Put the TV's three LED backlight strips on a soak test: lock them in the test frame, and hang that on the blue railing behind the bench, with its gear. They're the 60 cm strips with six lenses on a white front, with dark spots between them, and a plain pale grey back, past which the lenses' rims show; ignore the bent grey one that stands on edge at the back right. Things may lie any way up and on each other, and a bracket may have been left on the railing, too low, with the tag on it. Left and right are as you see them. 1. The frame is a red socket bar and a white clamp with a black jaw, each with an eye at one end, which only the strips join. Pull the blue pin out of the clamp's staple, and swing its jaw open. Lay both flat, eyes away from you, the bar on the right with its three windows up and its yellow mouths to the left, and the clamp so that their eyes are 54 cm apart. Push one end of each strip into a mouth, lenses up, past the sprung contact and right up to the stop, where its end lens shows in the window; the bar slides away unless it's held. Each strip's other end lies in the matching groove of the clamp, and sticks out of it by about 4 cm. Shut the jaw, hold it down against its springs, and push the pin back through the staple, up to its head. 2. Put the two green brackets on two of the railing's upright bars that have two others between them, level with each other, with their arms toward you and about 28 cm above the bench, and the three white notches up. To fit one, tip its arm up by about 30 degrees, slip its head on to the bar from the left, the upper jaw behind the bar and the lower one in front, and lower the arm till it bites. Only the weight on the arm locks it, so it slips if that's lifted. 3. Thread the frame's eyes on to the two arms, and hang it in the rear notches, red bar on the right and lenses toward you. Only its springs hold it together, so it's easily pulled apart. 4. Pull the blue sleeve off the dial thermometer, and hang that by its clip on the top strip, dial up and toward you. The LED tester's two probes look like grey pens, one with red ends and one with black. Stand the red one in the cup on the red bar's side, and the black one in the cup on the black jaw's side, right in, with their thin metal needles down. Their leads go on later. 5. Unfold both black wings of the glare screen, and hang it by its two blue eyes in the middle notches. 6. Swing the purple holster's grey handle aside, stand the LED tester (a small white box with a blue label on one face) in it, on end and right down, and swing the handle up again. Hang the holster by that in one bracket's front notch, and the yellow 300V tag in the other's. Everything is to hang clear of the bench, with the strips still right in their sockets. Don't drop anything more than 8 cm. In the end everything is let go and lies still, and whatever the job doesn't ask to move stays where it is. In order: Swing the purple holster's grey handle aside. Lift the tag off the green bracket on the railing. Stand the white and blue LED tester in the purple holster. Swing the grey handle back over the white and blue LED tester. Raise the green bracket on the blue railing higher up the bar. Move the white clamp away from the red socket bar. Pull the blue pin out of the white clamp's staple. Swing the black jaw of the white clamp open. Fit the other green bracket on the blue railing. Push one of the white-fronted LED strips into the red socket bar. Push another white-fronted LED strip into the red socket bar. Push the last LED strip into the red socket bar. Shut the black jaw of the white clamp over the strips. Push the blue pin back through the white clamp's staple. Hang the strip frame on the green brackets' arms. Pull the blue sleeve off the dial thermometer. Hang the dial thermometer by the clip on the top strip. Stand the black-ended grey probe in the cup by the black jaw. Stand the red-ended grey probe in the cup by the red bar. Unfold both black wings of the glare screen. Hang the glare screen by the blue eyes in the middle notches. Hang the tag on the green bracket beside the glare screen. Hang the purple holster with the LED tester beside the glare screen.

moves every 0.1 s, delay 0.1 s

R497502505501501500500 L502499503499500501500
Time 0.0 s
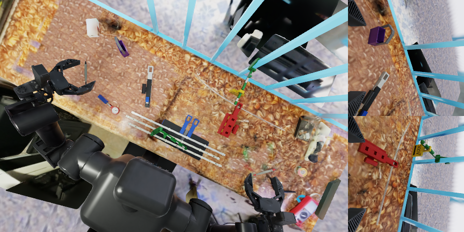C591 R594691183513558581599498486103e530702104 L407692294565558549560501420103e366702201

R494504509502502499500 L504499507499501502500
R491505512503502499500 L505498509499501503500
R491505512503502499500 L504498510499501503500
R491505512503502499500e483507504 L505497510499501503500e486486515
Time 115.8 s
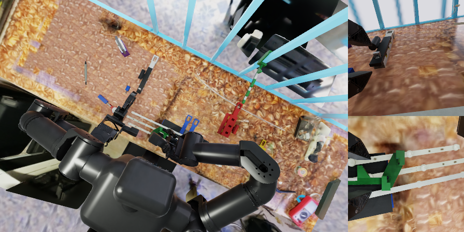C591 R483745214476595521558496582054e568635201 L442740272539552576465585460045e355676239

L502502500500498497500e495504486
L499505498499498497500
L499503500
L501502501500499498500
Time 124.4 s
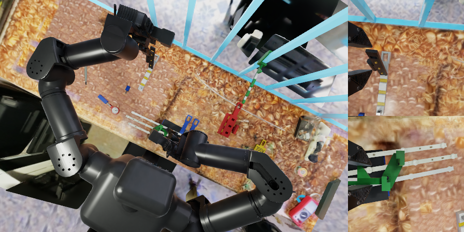C591 R485733219475595520558498582034e569624197 L470701321508600502463505407039e395648281

R504487512502503500490 L500498496500497497500e493487498
R504487512502503500490 L499493499502497497500
R504487512 L499494498501497497500
R504487513501502500490 L500496496500497497500
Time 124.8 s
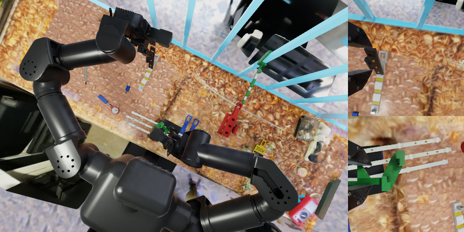C591 R486729222475594522560497580034e569621194 L470700320513599503468507406039e392646280

R504487513 L500497496500498497500
R504488512502504501490 L500497496500497497494
R504488513502506501490 L500498495500496497494e494497498
R504488514502506501490 L501498495500497496495e494497498
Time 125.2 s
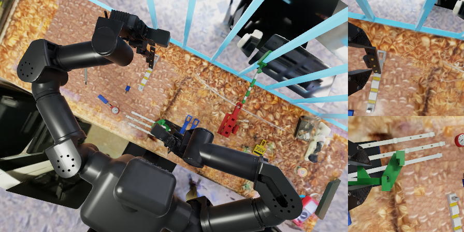C591 R487724226476594524563497577034e570618192 L471699318517599503472508404037e390646279

R504488515502506501490 L500496496501497496500
R504488515502506502490 L500496496501496496500
R504488515502506502490 L501498495500496497500
R503491511502505501490 L500499497500498498500
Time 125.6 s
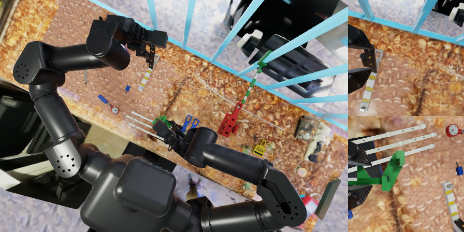C591 R489720231476593527570497571034e571616189 L471698316522597505478510403034e388646278

R503492511502506501490 L501498496500497497500
R503491512502507502490 L501498495500496495500
R504489515503508502490 L501498494499496494500
R505489515503508502490 L500499493499495495500
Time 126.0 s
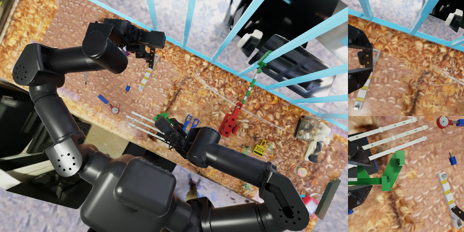C591 R490717235477592531576497564034e572615187 L472696314528596506483511402034e386648277

R504491513502507502490 L500499494500495496500
R504491513502508502490 L501499493499496495500
R504490515502509503490 L501499494499496494500
R504490515503509503490 L501500494499495494500
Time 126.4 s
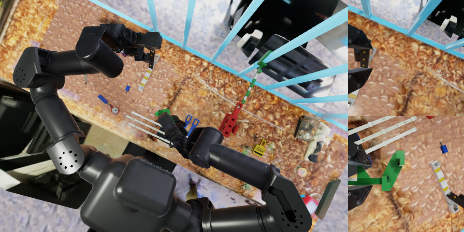C591 R491714239478591536583499556034e573615185 L472695312535593508491512401034e384651276

R505490515503509503490 L501500492499495495500
R503493509502506502490 L500501494499497497500e496503498
R503494510502506502490 L501500494498497496500
R503492512502508504490 L501497496499495494500
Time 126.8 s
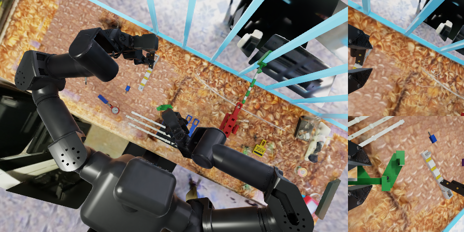C591 R493711244479589541588499547034e575616183 L472695309540591509497511401034e382654275

R503492513502510505490 L501498494499494493500
R504493512502509504490 L501501493498495494500
R503493511502508504490 L499498496499494494500
R503492512503509504490 L500498495498494494500
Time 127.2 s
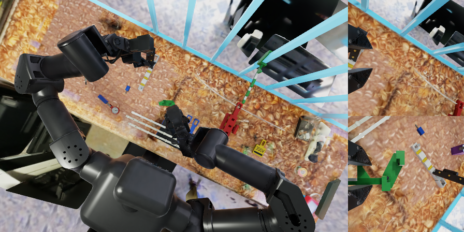C591 R494708249479586546594504535034e576618182 L474694306548587511505510401034e379656273

R503492513503510504490 L500498495498494493500
R502495509502508504490 L500500496498495494500
R503495510502508505490 L499502495497495494500
R504494512502509506490 L501501493497494493500e483497489
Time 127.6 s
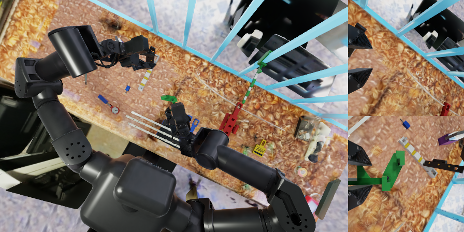C591 R495706253481584551597507525034e577620181 L474693305554583513512507401034e376658271

R504493513503510506490 L501501493497494492500e477489485
R502495509502507504490 L496502499498495496500
R502496508502507504490 L497503497498495496500
R503494512503509505490 L502500493497495493500e478485484
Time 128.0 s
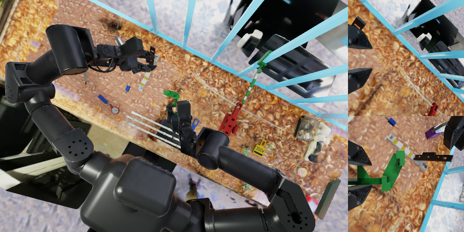C591 R497704257481581556598514513034e579622180 L475693302561578514520503402034e369656266

R504493513503510506490 L499502493497494493500e474478479
R502495508502507505490 L495505496498496497500
R502495508502507505490 L496506495497496497500
R503495511503508506490 L501501493497495493500
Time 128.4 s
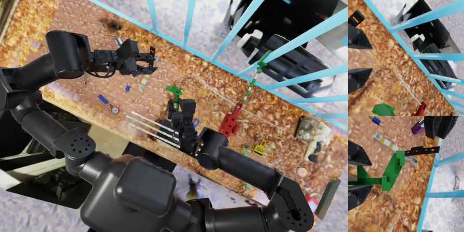C591 R498702261483578561598520502034e580625179 L476692300567573516526497403034e361650259

R504494514503509507490 L498503493497494493500
R502497508502506505490 L494509494497497498500
R502496508502507505490 L495509494496497498500
R503495511503509507490 L501502493496496493500
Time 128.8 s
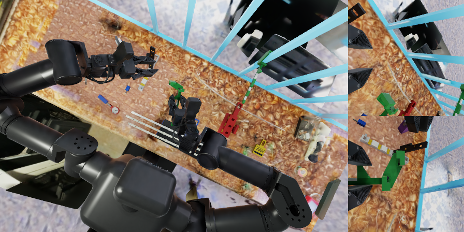C591 R500700266484574566595529491034e581629180 L477691297573566517531490406034e355638252

R503494513503509508490 L499503492496495493500
R502497508502505505490 L497505494497497497500
R503496509502506505490 L499502495498497496500
R504495512503508507490 L503499494497496492500
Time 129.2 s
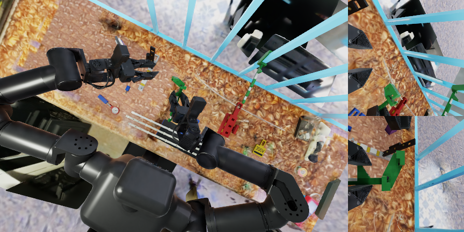C591 R501698270484570570591538483034e581633180 L478691295578560519535483408034e353631247

R503495514504509508490 L501502491496496492500
R501497508502505505490 L500502494497498496500
R501497508502505506490 L501502494497498495500
R503494513503508508490 L503499494496497492500
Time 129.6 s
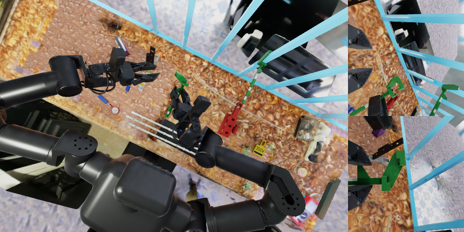C591 R502697274485566574586546476034e581636182 L478692292582554520537476410034e352629244

R504495514503509508490 L502502491495496492500
R502497509502505505490 L501502494497498495500
R502498509503505506490 L502502494497498495500
R503495513504507508490 L504500494496497493500
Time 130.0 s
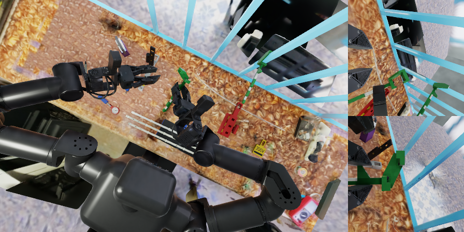C591 R503695278487562577578554470034e581640183 L479691290586546521538468413034e351628243

R503496514503507509490 L503502492495497493500
R502497510502505506490 L502503494497499495500
R502498509502504505490 L502503494497499495500
R502497511503505506490 L504501495496498494500
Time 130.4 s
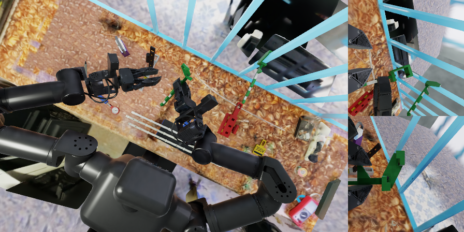C591 R504694283487558581570563466034e580644185 L480691288589539522538461416034e351629243

R503496512503505506490 L504502493496499495500
R502497510503504506490 L504502494497499495500
R502496509502504505490 L503502495497499495500
R501498506501503503490 L502502495498500497500
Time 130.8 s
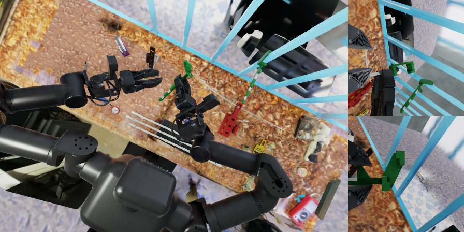C591 R505693287488553584561570464034e579648187 L482692286592533523536453419034e351632244

R501498506501502502490 L503501497499500498500
R502498507502502503490 L504501498498500498500
R502497507502502503490 L504502497498500497500
R501498506501502502490 L504501498499499497500
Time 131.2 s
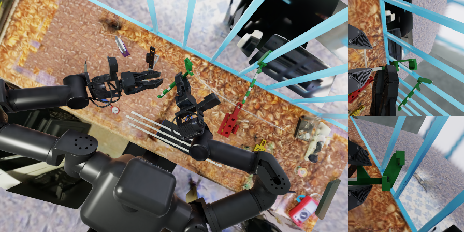C591 R505693289488552585558573464034e578650188 L483692285593530522535451420034e351633245

R501498506501502502490 L503502498
R501498506501502502490 L503501498498500498500
R501498506501501502490 L503501498
R501498505501501502490 L502501499
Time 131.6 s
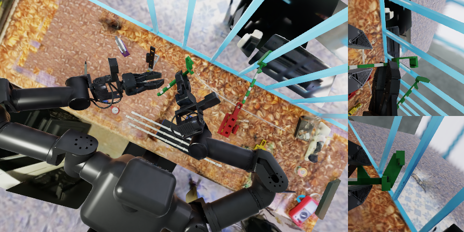C591 R505692291489551586555575463034e578651189 L484692284593528522534448422034e352635246

R502498504 L502501500499500499500
R501498504501501502490 L502501500499499498500
R501498504 L502501500
R501499504501501501490 L501502499
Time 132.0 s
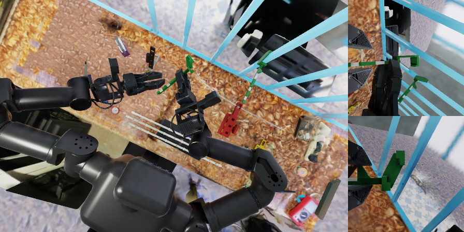C591 R505692292488550586553576463034e577652189 L485692285594527523534447422034e352636246

R501498504501502501490 L502501499
R501498504 L502500499499500499500
R501498503501501501490 L502500499
R501498504 L502501499500500498500
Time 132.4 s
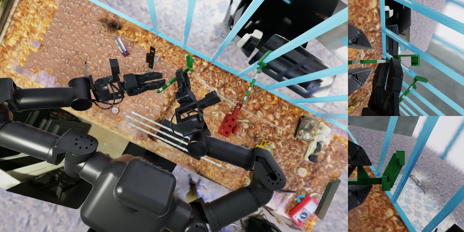C591 R506692293489549586552577463034e577652190 L485692284594527523534446423034e352637247

R501498504501501502490 L502501499
R501498504 L501502499499500499500
R502498503 L501501500
R502498504501501501490 L501501500499500499500
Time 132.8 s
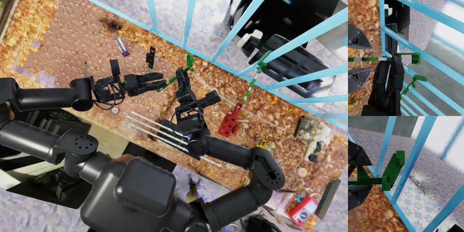C591 R506692294489548587550578463034e577653190 L486692284594525523533445423034e352638247

R501498503
hold
R501498501
R501498501
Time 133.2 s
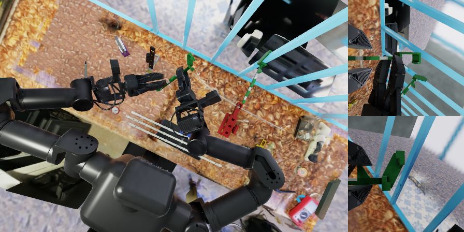C591 R506691295489548587550579463034e577653190 L486693284594524523533445423034e352639248

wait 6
L505501501
L509503501
L511503501
L510502501
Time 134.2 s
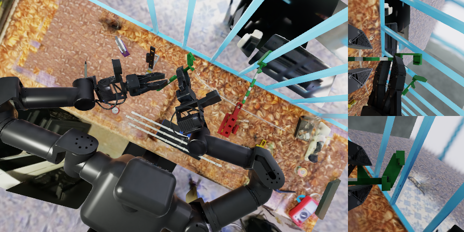C591 R506691295489548587549579463034e577653190 L489694284594525523533444424034e353642249

L508501502501499500500
L508501502
L507501501
L506501501
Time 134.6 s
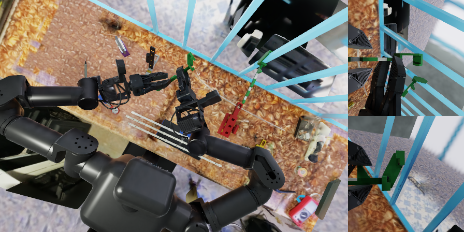C591 R506691295489548587549579463034e577653190 L492695285594524524534445424034e354646251

L506501501
L506500501
L505500501
L504500501
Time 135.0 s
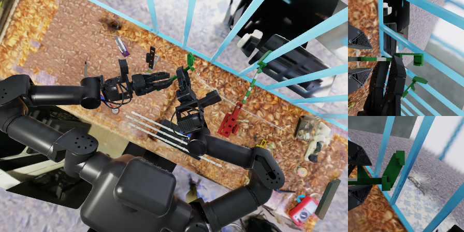C591 R506691295489548587549579463034e577653190 L494695285594524524534445424034e355648252

L504500501
L504500501
L503500501
L503500500
